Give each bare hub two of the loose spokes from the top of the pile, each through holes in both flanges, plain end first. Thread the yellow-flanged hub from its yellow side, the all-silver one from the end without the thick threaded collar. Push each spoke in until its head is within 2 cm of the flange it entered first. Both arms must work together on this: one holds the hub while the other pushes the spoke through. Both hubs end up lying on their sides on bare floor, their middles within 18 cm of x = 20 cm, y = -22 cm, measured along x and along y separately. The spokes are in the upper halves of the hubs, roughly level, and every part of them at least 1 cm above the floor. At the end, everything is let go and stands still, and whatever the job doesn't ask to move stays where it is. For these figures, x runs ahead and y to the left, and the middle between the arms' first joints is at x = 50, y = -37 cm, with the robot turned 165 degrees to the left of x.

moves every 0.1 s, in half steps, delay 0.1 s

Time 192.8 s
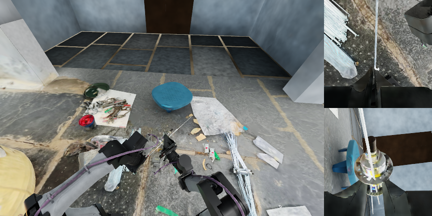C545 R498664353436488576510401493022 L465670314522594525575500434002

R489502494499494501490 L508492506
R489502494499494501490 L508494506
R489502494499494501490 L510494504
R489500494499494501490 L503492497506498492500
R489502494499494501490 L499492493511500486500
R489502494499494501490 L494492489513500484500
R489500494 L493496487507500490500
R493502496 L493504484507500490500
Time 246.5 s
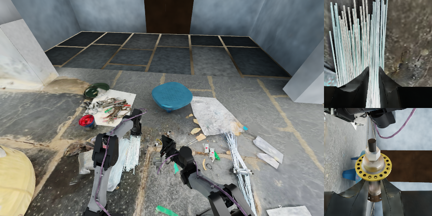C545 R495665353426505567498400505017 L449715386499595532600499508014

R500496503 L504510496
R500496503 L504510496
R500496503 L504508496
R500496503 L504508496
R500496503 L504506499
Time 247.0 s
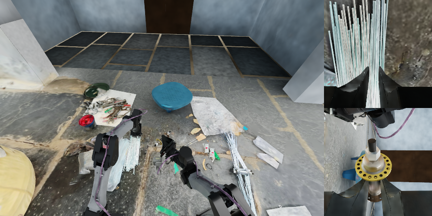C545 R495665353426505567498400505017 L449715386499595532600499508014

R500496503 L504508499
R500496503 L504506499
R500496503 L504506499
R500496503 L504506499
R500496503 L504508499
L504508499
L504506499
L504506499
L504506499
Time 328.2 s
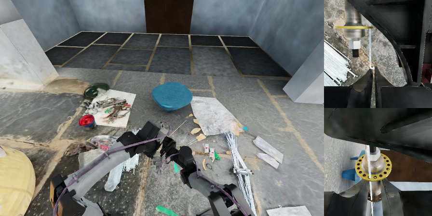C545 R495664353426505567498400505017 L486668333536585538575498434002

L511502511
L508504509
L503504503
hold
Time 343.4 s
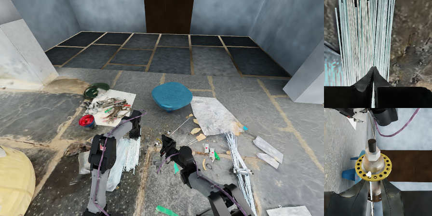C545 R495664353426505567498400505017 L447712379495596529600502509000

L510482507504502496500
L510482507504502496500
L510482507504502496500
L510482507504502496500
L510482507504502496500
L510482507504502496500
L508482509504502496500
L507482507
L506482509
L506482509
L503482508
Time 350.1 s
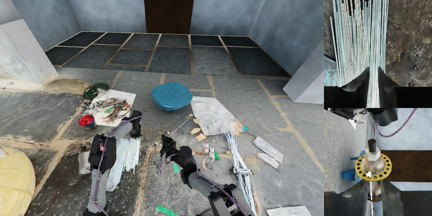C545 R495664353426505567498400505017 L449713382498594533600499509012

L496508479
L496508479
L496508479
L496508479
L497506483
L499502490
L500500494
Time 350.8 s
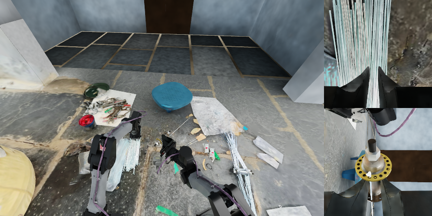C545 R495664353426505567498400505017 L448714380498595531600500509012

L500500494
L500500494
L500500497
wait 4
L500506497
L499512499
L499516499
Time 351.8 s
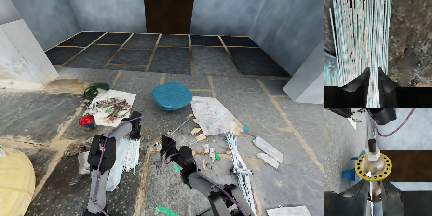C545 R495664353426505567498400505017 L448714379498595531600500509012

L500518503
L500516503
L500514500
L499512499
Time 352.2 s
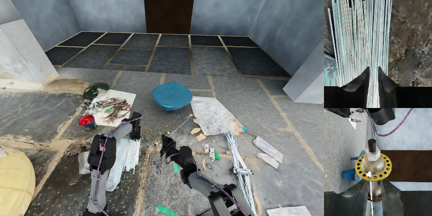C545 R495664353426505567498400505017 L448715379498595531600500509012

L500512500
L500510500
L499510501
L499510501
L500510500
L500510500
L500510500
L500510503
L500510503
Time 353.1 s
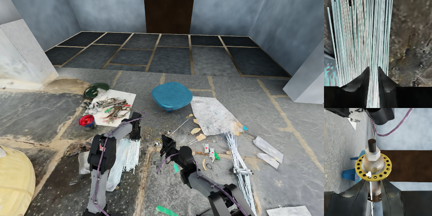C545 R495664353426505567498400505017 L448715379498595531600500509012

L500510500
L500510500
L500510500
L500510500
L500510500
L500510500
L500510500
L500510500
L500510500
L499510499
L499510499
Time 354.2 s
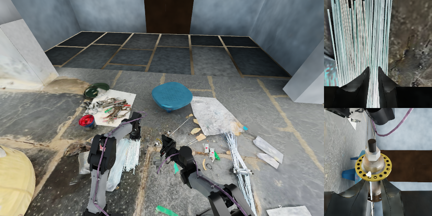C545 R495664353426505567498400505017 L448715379498595532600499509012

L500508497
L499508499
L499510499
L499510499
L500510497499500499495
L500512497499500499495
L500512494
L501512493
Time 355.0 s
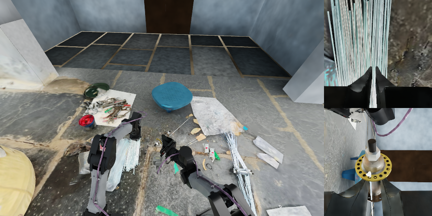C545 R495664353426505567498400505017 L448716380498595533600499509005

L501510493496500499495
L501510493496500499495
L501512493
L501512493
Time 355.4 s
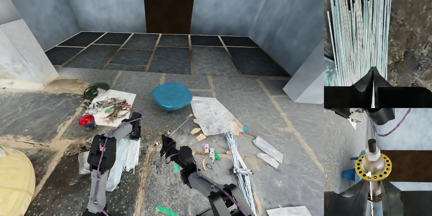C545 R495664353426505567498400505017 L448716380498594533600499509000

L501512493
L501484493
L503458492
L504450499
L507446518507500496500
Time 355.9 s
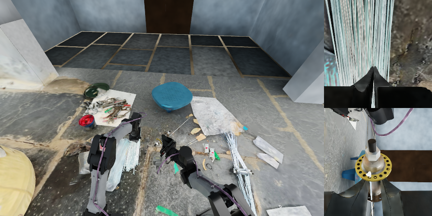C545 R495664353426505567498400505017 L448715376497596527600500508000

L508452528511500494500
L507466524510500496500
L504476521508498497500
L504482521510498499500
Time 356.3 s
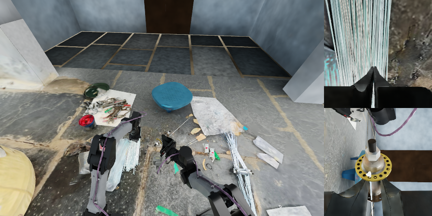C545 R495664353426505567498400505017 L448714376499596526600499508000

L503482520510498499500
L501484518508500497500
L501484513507500499500
L500484511
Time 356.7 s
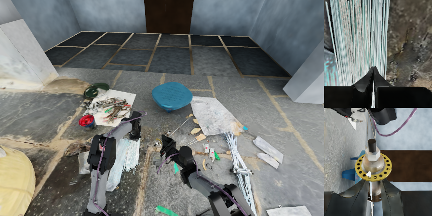C545 R495664353426505567498400505017 L449714378499596528600498508000

L499486510
L499486507
L499486507
L499486507
L499486507
L499486507
L499486507
L499486507
L499486507
L499486507
L499486507
L499486507
L499486507
L500486506
L500486506
L500490506
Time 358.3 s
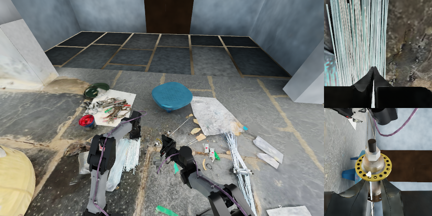C545 R495664353426505567498400505017 L449713378500596530600498508000

L499494504
L499494504
L499496504
L500496503
L500494503
L500494503
L499498499
L497502494
L494504489
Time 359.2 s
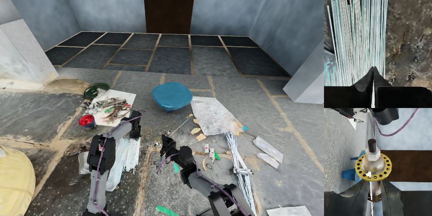C545 R495664353426505567498400505017 L449712379500595531600497508000

L494508483
L494510483
L494510483
L496508487
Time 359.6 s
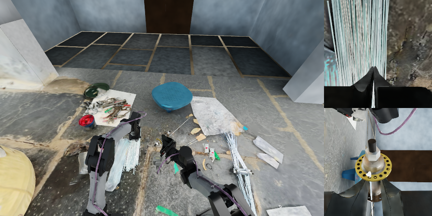C545 R495664353426505567498400505017 L449713377500595531600497508000

L497504492
L497502494
L497502497
L497502497
L497502497
L497502497
L499502496
L497502497
hold
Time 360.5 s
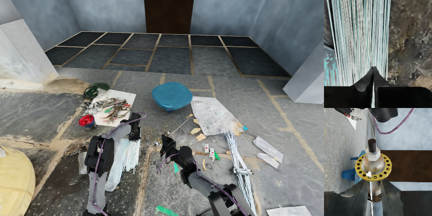C545 R495664353426505567498400505017 L448714376500595531600497508000

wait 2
L499502499499500501514
L499502499499500501512
L499502499500500500509
hold
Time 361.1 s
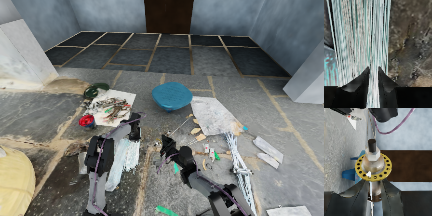C545 R495664353426505567498400505017 L448714376500595531600497508013

hold
hold
L500506500
L500510500
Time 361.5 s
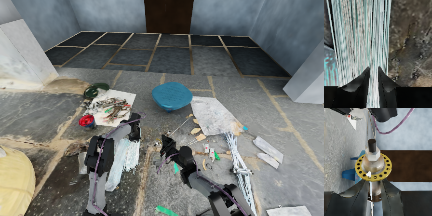C545 R495664353426505567498400505017 L448714375500595531600497508012

L499514499
L499518499
L499520499
L500524497
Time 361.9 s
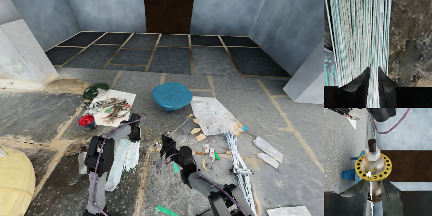C545 R495664353426505567498400505017 L448715376500595532600497508012

L499522496
L499520493
L499516496
L499516496
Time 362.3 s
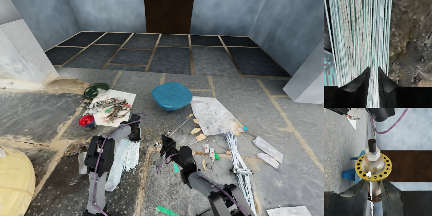C545 R495664353426505567498400505017 L448716376500595532600497508012

L500516497
L499516496
L499516496
L500516497
L500516497
L500516497
L500516497
L500516497
L499516496
L500514497
L500514497
L500514497
L500514497
L500514497
L500514497
L500514497
L500514497
L500514497
L500512497
L500512497496500501488
L500512497496500501488
L500512497
L500512497
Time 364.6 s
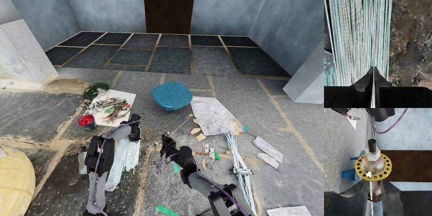C545 R495664353426505567498400505017 L448716376500595532600497508001

L500512497
L500512497
L500512497
L500514497
L500514497
L500514497
L500514497
L500514497
L500514497
L500514497
L500514497
L500514497
L500474497
L500434497
L503394489500504500500
L509364494511510497500
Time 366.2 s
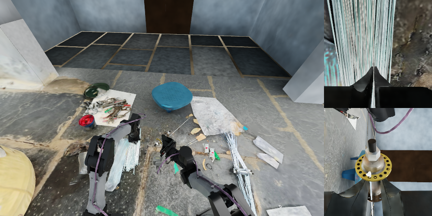C545 R495664353426505567498400505017 L447714372498597525600499509001

L514348477516520496500
L521328468521528493500
L520354486524522493500
L528368472521528493500
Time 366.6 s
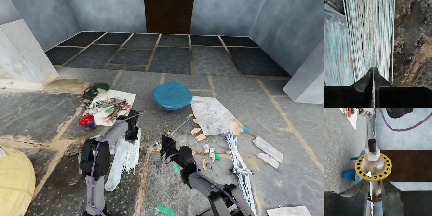C545 R495664353426505567498400505017 L446700366499598522600500503001

L531378446517534494500
L536374420514540494500
L539370408516544496500
L534390407513544496500
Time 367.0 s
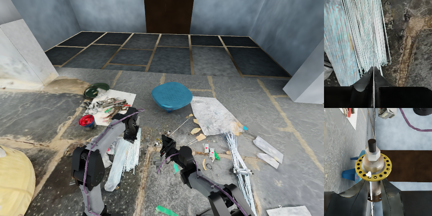C545 R495664353426505567498400505017 L449685357504597525599499488001

L533416414508540497500
L527434419506536497500
L529440418506536497500
L531438415507536496500
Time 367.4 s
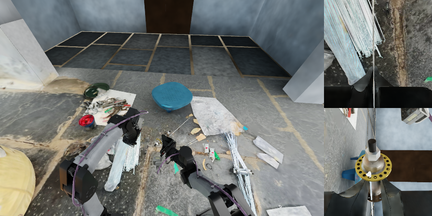C545 R495664353426505567498400505017 L454674345508597524595499470001

L531438415507536496500
L534444415509536494500
L536450414507534496500
L534456412506534497500
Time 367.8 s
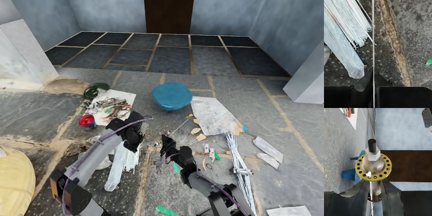C545 R495664353426505567498400505017 L460668333513597523589499454001

L540460418507530496500
L540468427507526496500
L534472435504522496500
L526476444504516496500
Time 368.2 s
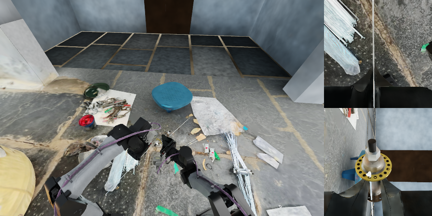C545 R495664353426505567498400505017 L467665323516596521579500439001

L514476458504510496500
L510476479506504494500
L509476494506500494500
L510476501506500494500
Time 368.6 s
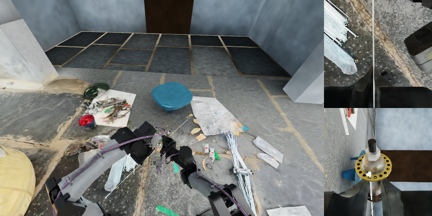C545 R495664353426505567498400505017 L471665318517597519576499435001

L511476503506500494500
L514476506507500496500
L516476507507500496500
L517474509507500493500
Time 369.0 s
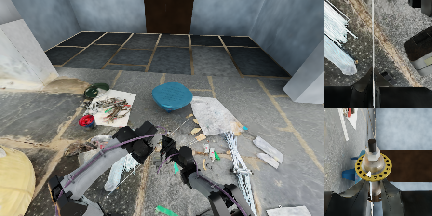C545 R495664353426505567498400505017 L472665320517597518576499435001

L517474509507500493500
L516474507507500493500
L511474503507500493500
L508474500506500494500
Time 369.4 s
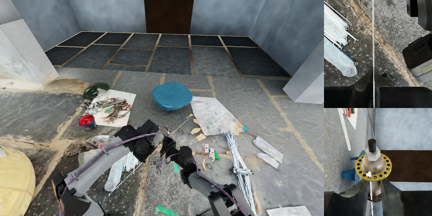C545 R495664353426505567498400505017 L473665321517597518576499435001

L508472500509500494500
L507472499509500494500
L506474497506500494500
L507474499507502493500
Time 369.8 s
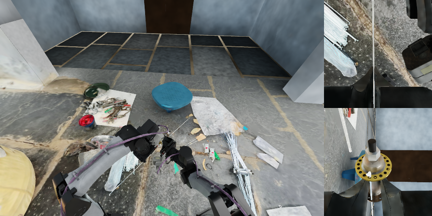C545 R495664353426505567498400505017 L474665321517597518576499435001

L507474499507502493500
L507474499509500494500
L507474499507500496500
L507474499509502494500
L507474499507502493500
L506474497506502494500
L506474497506502494500
L506474497509502494500
L506474497509502494500
L506476497509502494500
L506474497507502493500
L506476497507502493500
L506476497507502493500
L506476497507502496500
L506476497507500496500
L506474497509502494500
L506474497507502493500
L506474497507502493499
L506474497507502493500
L508474500509502494500
L511474503509500494500
L513476507507502496500
L513478507506500494500
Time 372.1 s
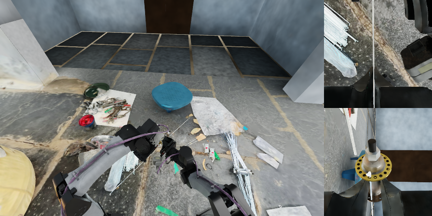C545 R495664353426505567498400505017 L474664322518597519576499435001

L513484507
L511484506
L510484504
L507484501
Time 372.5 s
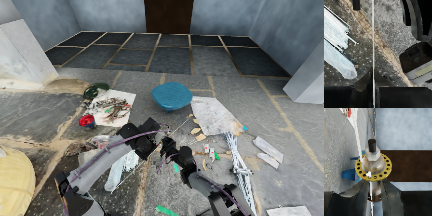C545 R495664353426505567498400505017 L476664323518596520576499435001

L506484500
L506484500
L504484499
L504484499
L504484499
L504484499
L504484499
L504484499
L504488499
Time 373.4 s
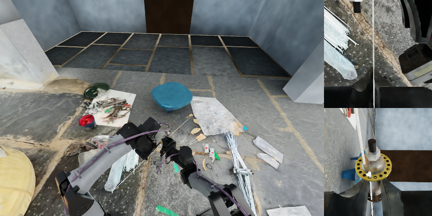C545 R495664353426505567498400505017 L476663324519596520576499435001

L503492497
L501494496
L500494497
L500494497
L500494497
L500494497
L500494497
L499494499
L499494499
L500494500
L500494500
L500494500
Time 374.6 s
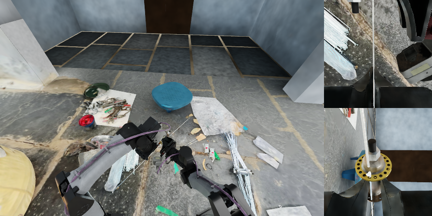C545 R495664353426505567498400505017 L477662323519596521576499435001

L499496499
L499496499
L501496504
L504496510
L508496514
L508502517501500501500
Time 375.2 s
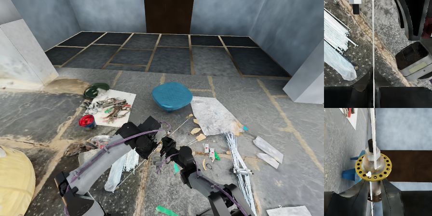C545 R495664353426505567498400505017 L477661324521595522576499435001

L506510514
L501510510
L500508508
L499508507
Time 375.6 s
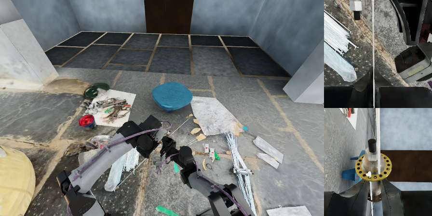C545 R495664353426505567498400505017 L478661325521595522576499435001

L499508507
L499508507
L499508507
L499510507
L499510507
L499510507
L499510507
L499510507
L497510506
L497508506
L499504504
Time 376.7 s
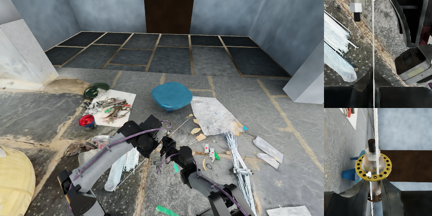C545 R495664353426505567498400505017 L478661325520595522576499435001

L499504504
L499504504
L497504503
L497504503
L497504503
L497504503
L497504503
L497504503
L497504503
L499504501
hold
L503504506
L507504510
L507504510
L507498507
